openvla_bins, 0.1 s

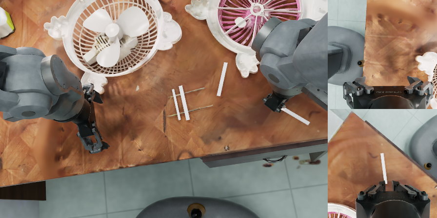R 257 -10 811, 22 25 94, -67 74 -5, 17. L -131 35 817, 23 25 94, -19 -93 30, 101. Camera 868, -23 -25 -94

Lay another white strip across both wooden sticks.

130 128 127 127 127 126 42 128 128 128 128 128 128 255
